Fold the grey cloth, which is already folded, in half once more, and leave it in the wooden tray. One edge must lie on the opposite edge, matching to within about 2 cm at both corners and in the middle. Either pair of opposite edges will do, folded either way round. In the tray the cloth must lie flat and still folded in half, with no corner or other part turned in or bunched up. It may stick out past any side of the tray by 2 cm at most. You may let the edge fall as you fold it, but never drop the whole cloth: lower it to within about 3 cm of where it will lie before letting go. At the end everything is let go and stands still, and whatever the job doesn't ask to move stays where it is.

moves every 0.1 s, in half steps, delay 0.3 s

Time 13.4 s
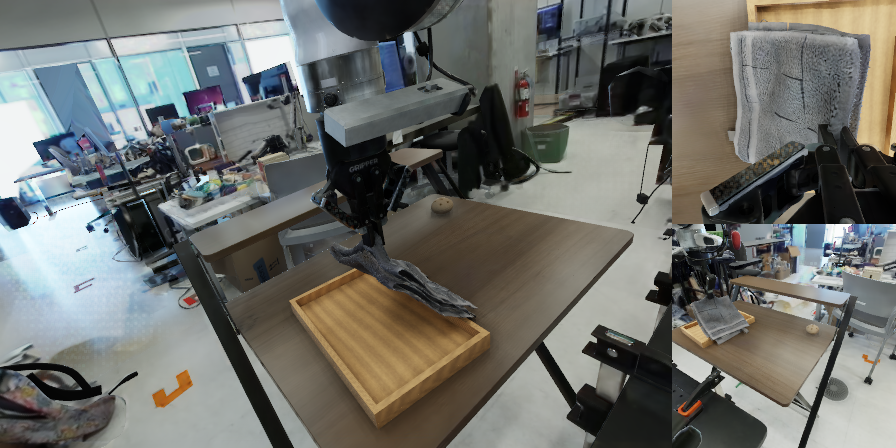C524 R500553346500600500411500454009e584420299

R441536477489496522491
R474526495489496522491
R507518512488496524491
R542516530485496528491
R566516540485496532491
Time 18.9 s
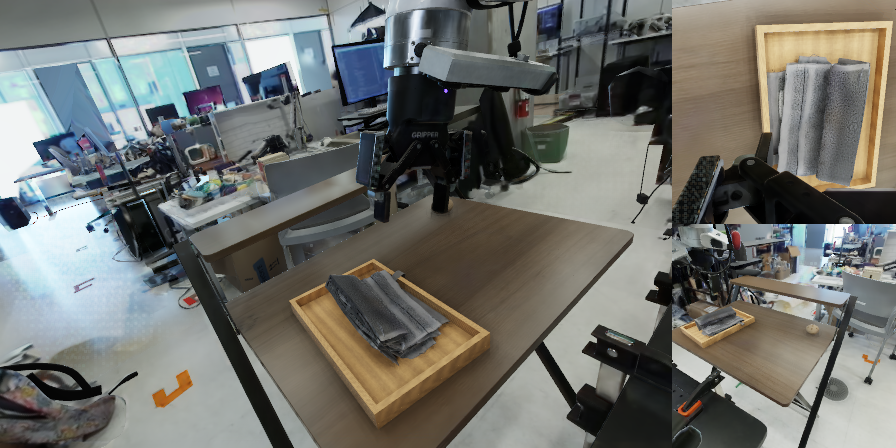C524 R513547345479597489414476454089e603412302

hold
R490514502497500508490
R480528504493502516490
R464548508489506526478
R455564512484508535486
R448572517480510541472
R444576521477512544482
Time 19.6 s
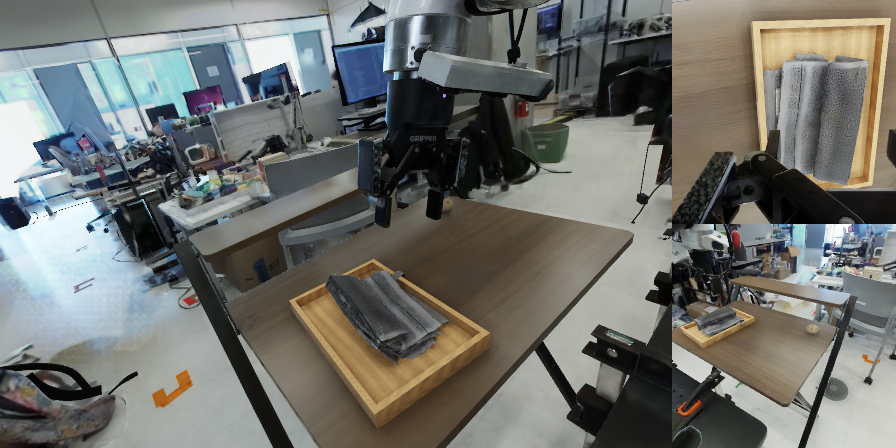C524 R512548346478597488415475454078e603412303

R442572521478512541473
R440566522480512541479
R441564515483510533486
R447562507487508527495
R458542504492506518500
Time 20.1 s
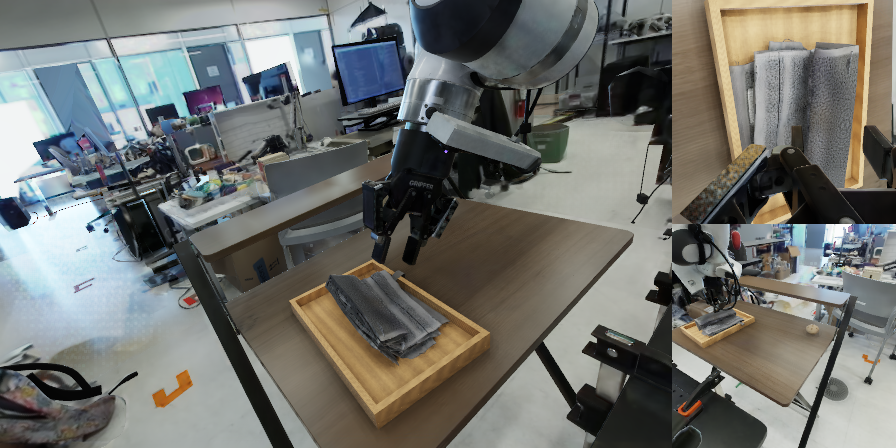C524 R505562347457588480421453462044e607428319

R466536501494506513500
R473530502497504508500
R480524504498504505500
R483524505
R487524505
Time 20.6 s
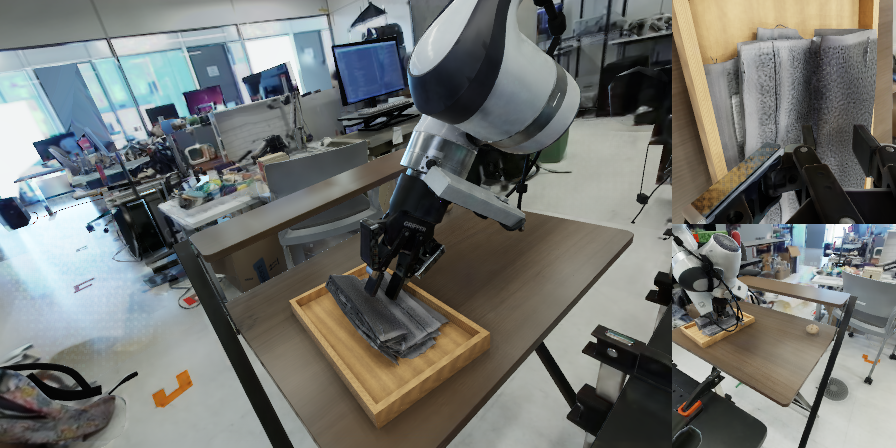C524 R499573348447581476425442467034e609444329

R491524506
R494520507
R497520508
R499522507
R500526506
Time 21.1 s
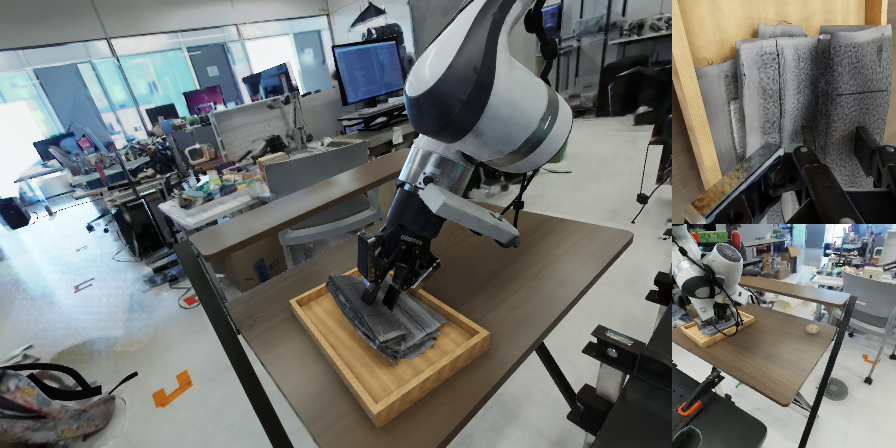C524 R497578347445580475427440469034e609449331

R501528508
R503526507
R503526507
R505526507504502498466
R505526507504502498466
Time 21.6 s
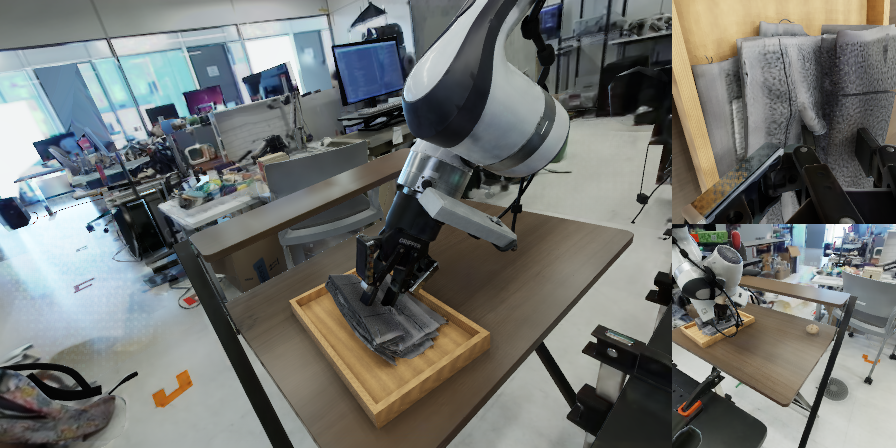C524 R496579347445580475427439469034e608450331

R505528507502502499469
R510532504501502497478
R512532502501502497486
R511532500501502497487
R511532500501502497487
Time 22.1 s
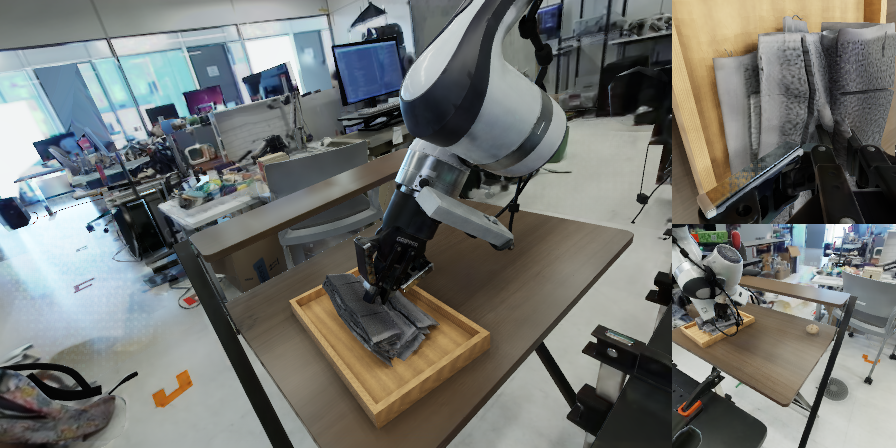C524 R495578348444579476427439468014e608450331

R511532500
R511532500
R511532500
R511532500
R510532498
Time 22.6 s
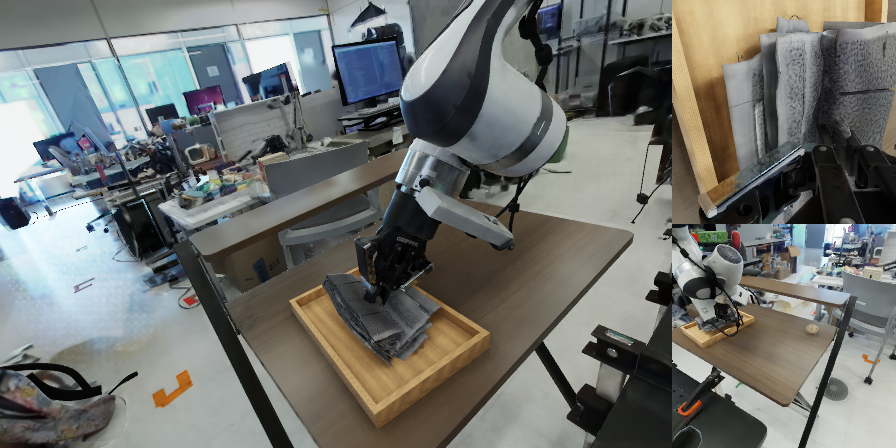C524 R495578348444579476427439468013e608451331

R510532498
R510532498
R510532498
R510532498
R510532498
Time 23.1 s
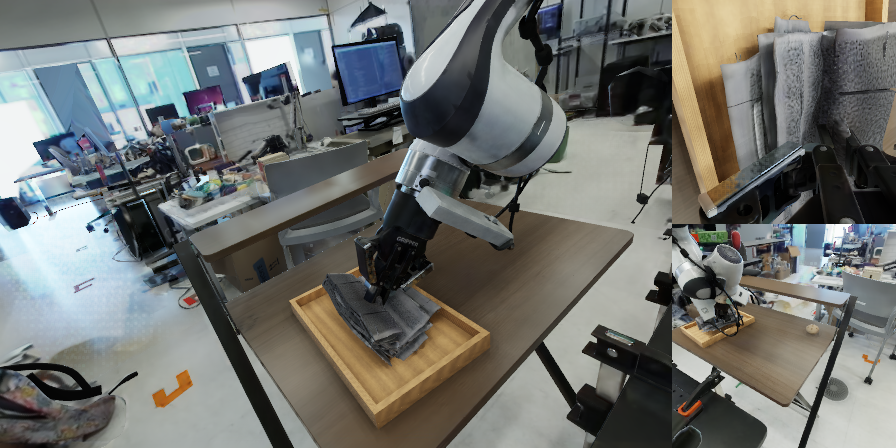C524 R495578348444580476427439468012e608451331

R510532498
R510532498
R510532498
R509532496
R509532496
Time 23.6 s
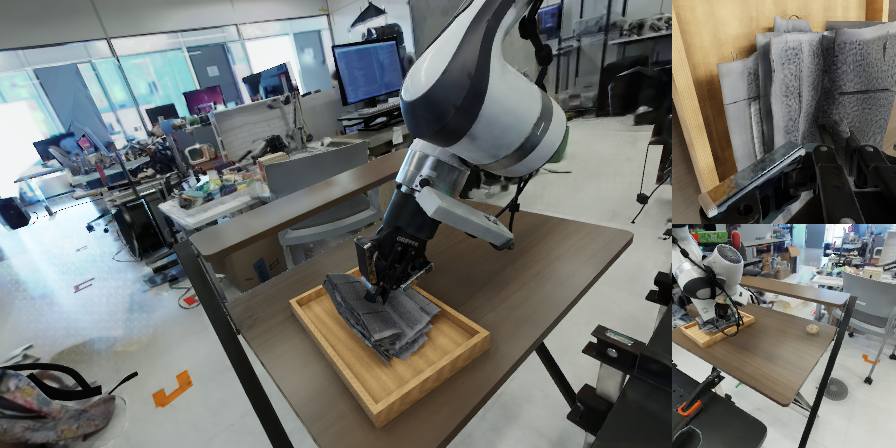C524 R495578349444580476427439468012e608451331

R509532496
R509532496
R509532496
R509530496
R509530496
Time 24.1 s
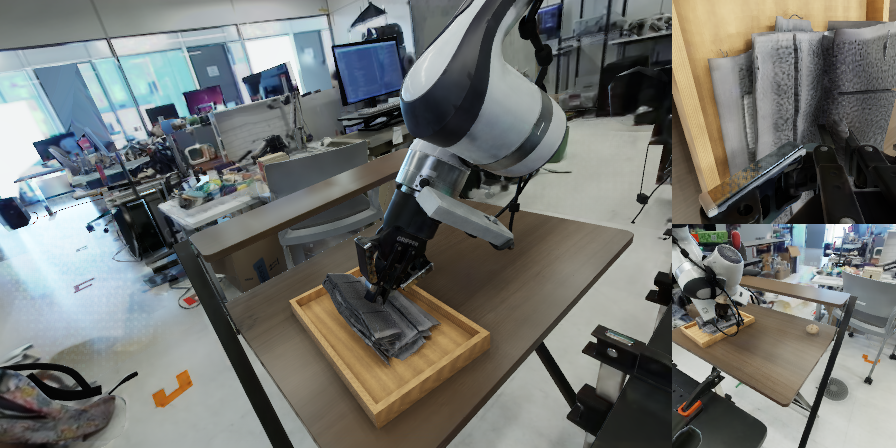C524 R496579349444580476427439468012e608451331

R509530496
R509530494
R509530494
R509530494
R509530494
R509530494
R509530494
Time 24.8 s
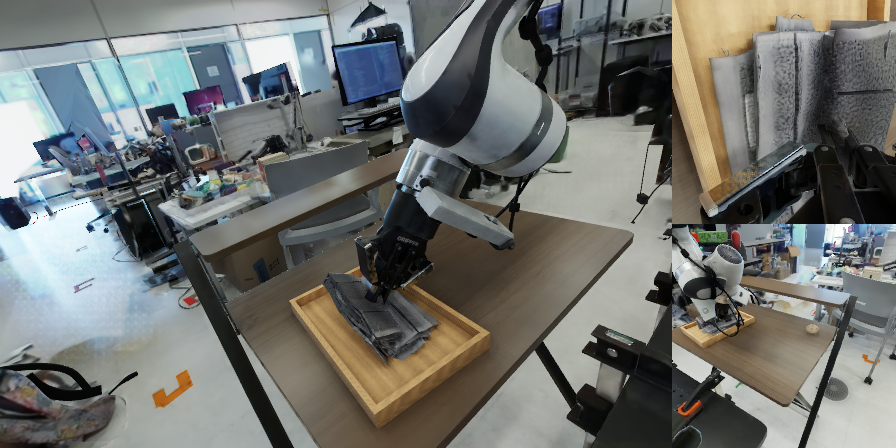C524 R496579349444580476427439468011e608451331

R507530495
R507530495
R507530495
R506530493
R506528493
R506528493
R506528493
R506528493
R506528493
R506528493
R506528493
R506528493
R506528493
R506528493
R504528494
R504526494
R504526494
R509510494500500496491
R514494497501500493491
R523476499503500490491
R531460502506500487491
R549454508505502485491
R559452513504502483491
R559458508502502484491
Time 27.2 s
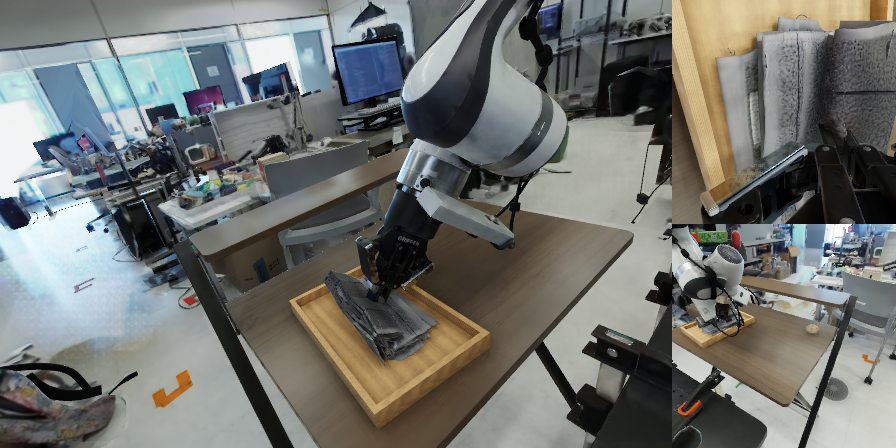C524 R496579349445580477427440468010e608450331

R559470506499502487491
R555480502497504488491
R552486500496504491491
R547488498497504493491
R543490495495504493491
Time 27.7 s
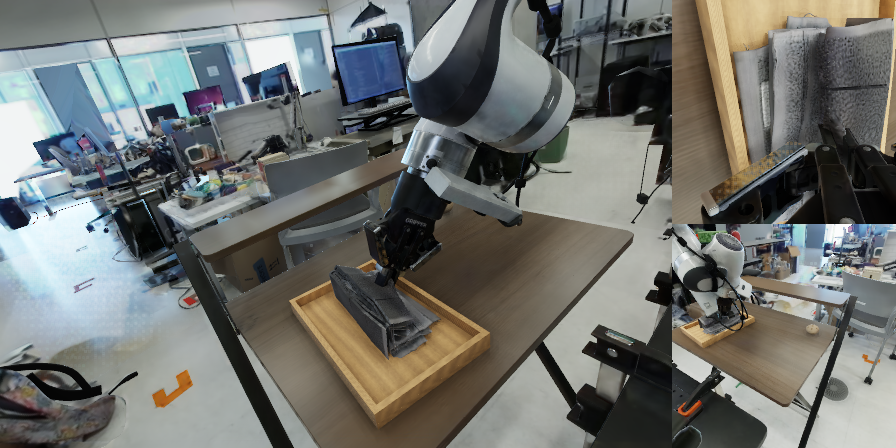C524 R501574353449583480424445464010e608443329

R539492495495502493491
R539492495496502495491
R537494496
R535492495
R530490494
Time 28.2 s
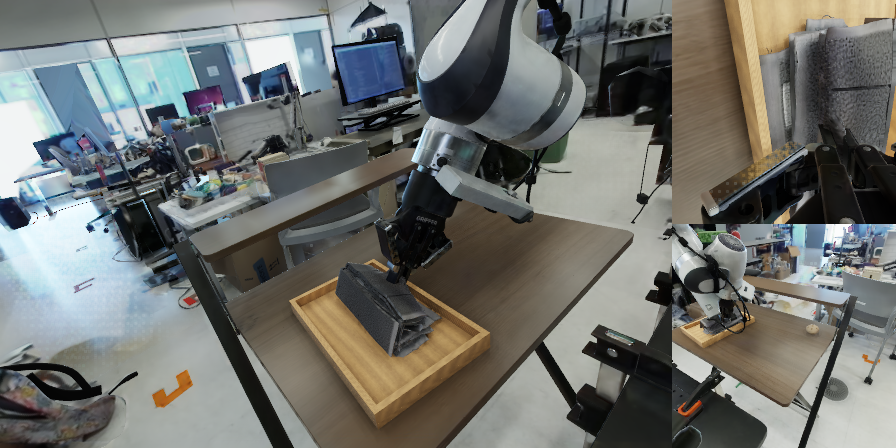C524 R506576355450584481423446466010e610442329

R525490492
R522488491
R520488492
R520488492
R515488494
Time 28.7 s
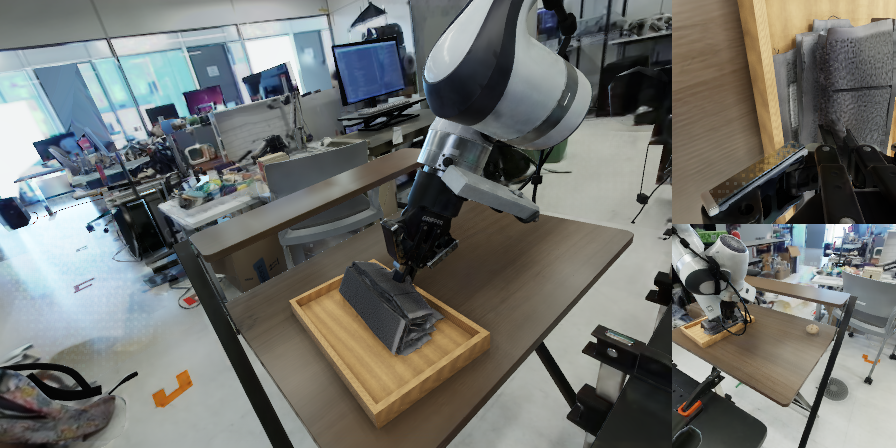C524 R508576355450584481422446467010e611442329

R509488494
R503492497
R497496497
R495498498
R494502500
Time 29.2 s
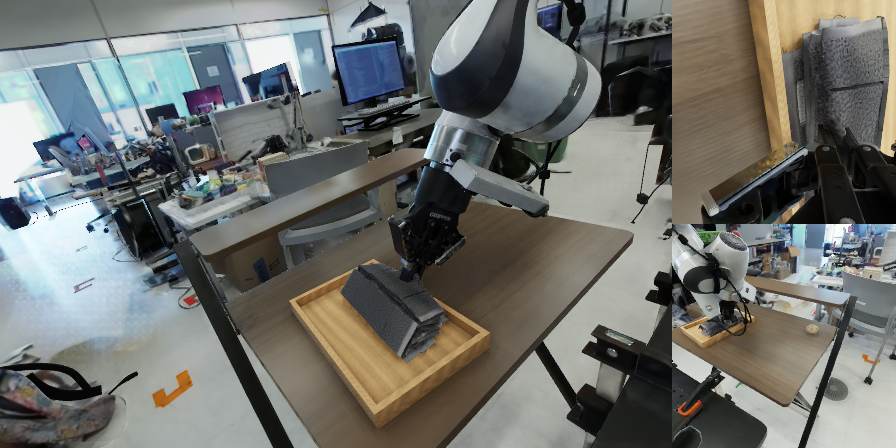C524 R511575354451585480422447467010e612440328

R494502500
R494502502
R494502502
R494502502
R494502502
R496502502
R497504503
R497504503
R497504503
R497504503
R497504503
R497504503
R497502503
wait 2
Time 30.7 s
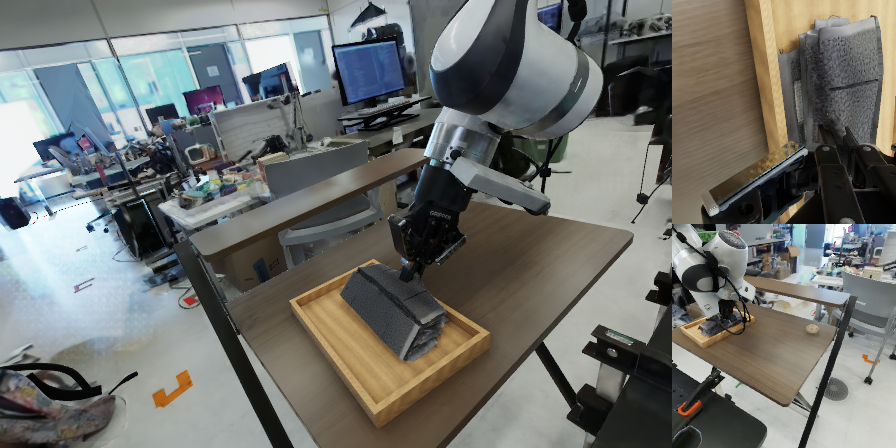C524 R511574354451585479422447467010e612439328

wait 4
R508502503
R515504505
R520506507
R520506507
R522510506
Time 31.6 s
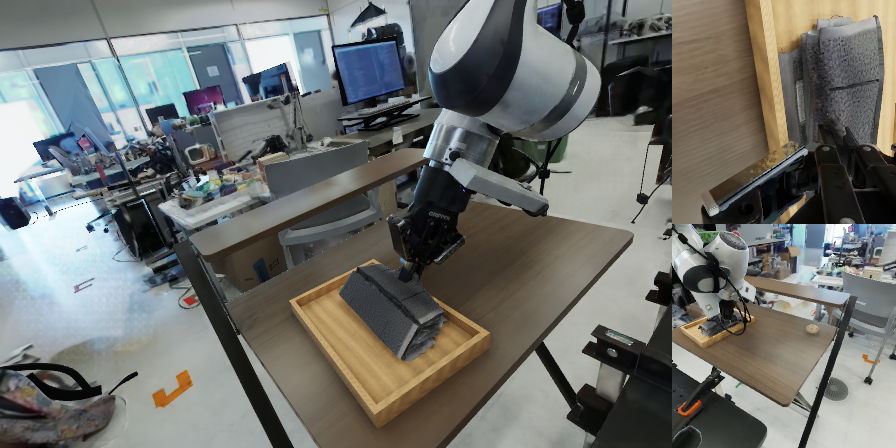C524 R510575354451585479422447467010e612440328

R521512504
R522514502
R520514501
R517510500
R513508499
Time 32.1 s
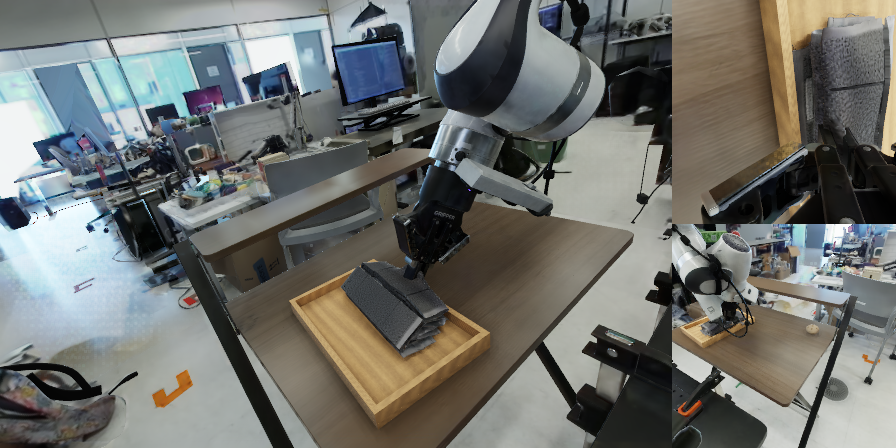C524 R513576356451585480422447467010e614441329

R511506500
R511504500
R511504500
R510504498
R508504499
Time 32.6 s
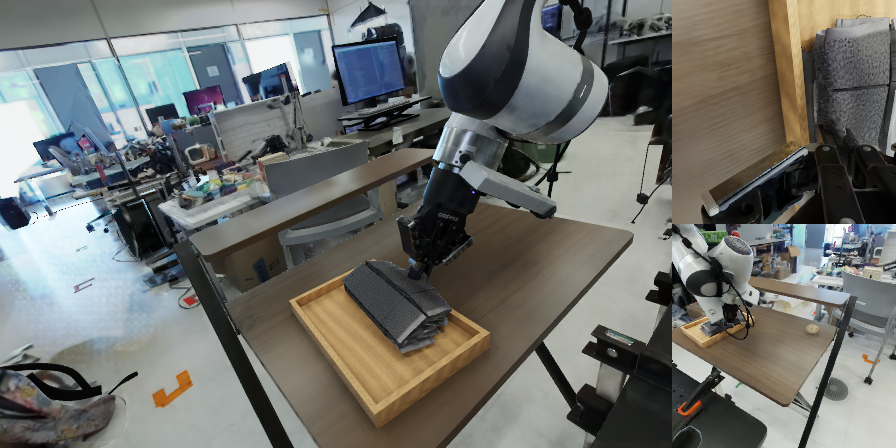C524 R514577356450584479422446467010e614441329

R507502497
R505500496
R503500497
hold
hold
